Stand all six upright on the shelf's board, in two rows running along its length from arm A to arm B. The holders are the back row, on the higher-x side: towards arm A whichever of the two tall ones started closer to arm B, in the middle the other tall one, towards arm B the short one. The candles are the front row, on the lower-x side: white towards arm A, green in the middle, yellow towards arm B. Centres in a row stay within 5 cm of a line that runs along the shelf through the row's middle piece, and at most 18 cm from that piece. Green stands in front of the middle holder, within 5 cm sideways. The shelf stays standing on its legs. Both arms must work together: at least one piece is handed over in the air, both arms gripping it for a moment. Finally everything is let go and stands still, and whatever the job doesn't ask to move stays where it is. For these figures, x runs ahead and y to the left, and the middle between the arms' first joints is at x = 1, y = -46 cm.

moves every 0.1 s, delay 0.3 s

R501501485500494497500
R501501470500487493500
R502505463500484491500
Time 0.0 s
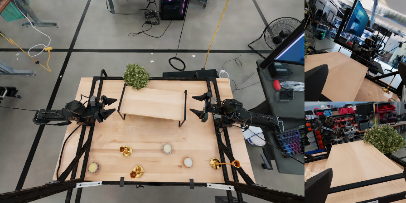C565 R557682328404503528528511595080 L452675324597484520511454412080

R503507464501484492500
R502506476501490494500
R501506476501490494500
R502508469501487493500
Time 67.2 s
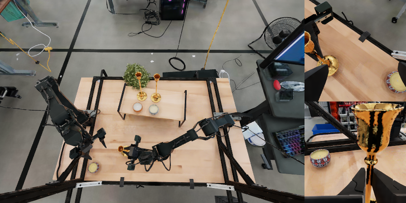C565 R457706266405525517518500598006 L434686259544572447423500437080

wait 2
R507488508500502500495
R514476518500503500495
R522469525500504500495
R525468530500505500495
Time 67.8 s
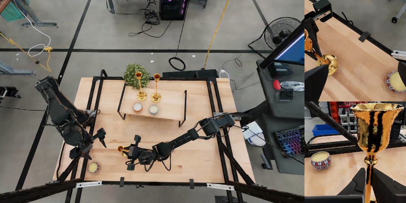C565 R457704266405525517518500598006 L434686259544572447423500437080

R528468531500505500495
R528468531500504500495
R528470531500504500495
R528471531500504500495
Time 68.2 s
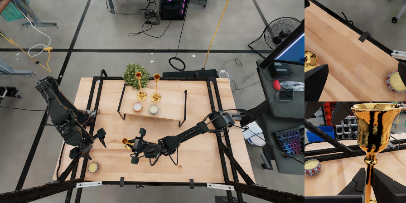C565 R465692276406525523523500597006 L434686259544572447423500437080

R529472531
R530472531500502500495
R528476528
R525480525
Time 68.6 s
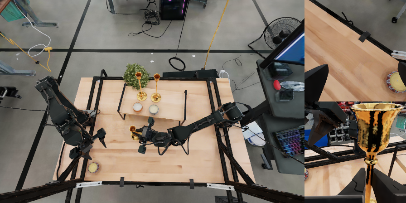C565 R476679289407525528529500596006 L434686259544572447423500437080

R521484521
R521486521
R524487523
R522488521
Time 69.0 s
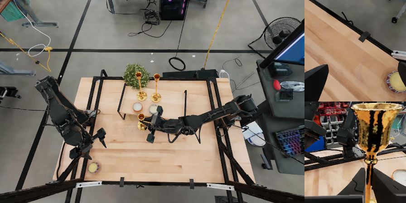C565 R486669300408524530531500595006 L434686259544572447423500437080

R522491522500501500495
R524493523
R522495521
R522497522500502500495
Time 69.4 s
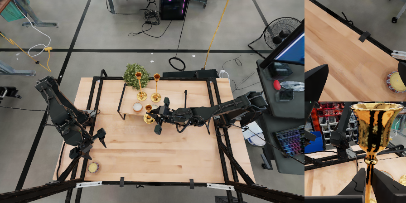C565 R495663308408524530531501595006 L434686259544572447423500437080

R524500524500503500495
R521501522
R520503522500503500495
R523505523500504500495
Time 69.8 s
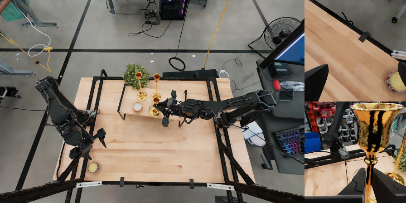C565 R504661317408524532533501594006 L434686259544572447423500437080

R520505521500504500495
R520507522500504500495
R521510524500504500495
R519509523500504500495
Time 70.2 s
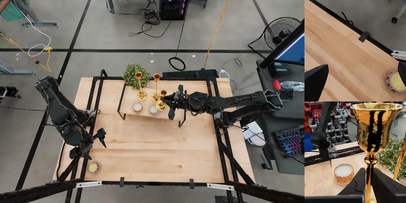C565 R513662327410524537538501592006 L434686259544572447423500437080

R518513521500504500495
R520517522500505500495
R515514516501504500495
R508515509
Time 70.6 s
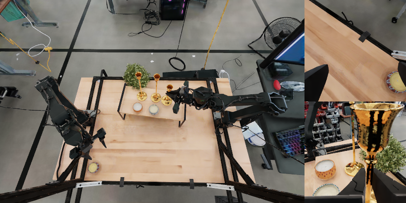C565 R521666336412524542543501590006 L434686259544572447423500437080

R505518505500501500495
R504518505
R501515502
R500511500
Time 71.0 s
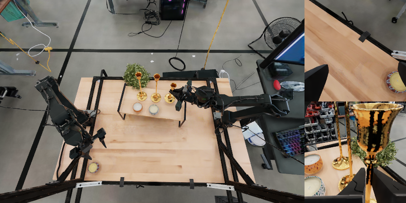C565 R526672342414524546547501588006 L434686259544572447423500437080

R500509500
R500507500
R500506500
R501506500500500499523
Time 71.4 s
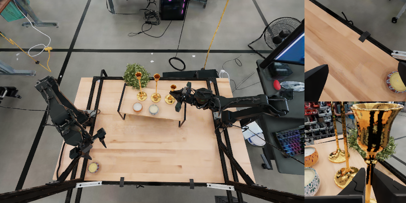C565 R526677343414524546548501588006 L434686259544572447423500437080

R501505499500500499523
R501505500500500499518
hold
hold
